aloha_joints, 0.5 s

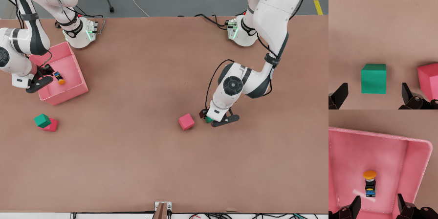R joints -13 -7 5 -150 -12 128 -36, 345 -617 139, -26 -14 -95, 58 -81 -4, 66. L joints -20 27 -7 -116 5 141 -45, 541 266 80, 0 0 -100, 27 -96 0, 89. Camera 855 32 1062, -33 -2 -94, 0 100 -2
[-0.350, 0.468, -0.121, -2.020, 0.088, 2.466, -0.793, 1.00, -0.234, -0.115, 0.080, -2.620, -0.207, 2.232, -0.622, 0.74]

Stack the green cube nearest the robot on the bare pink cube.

[-0.339, 0.438, -0.129, -2.062, 0.080, 2.480, -0.762, 1.00, -0.256, -0.127, 0.084, -2.838, -0.353, 2.415, -0.486, 0.75]
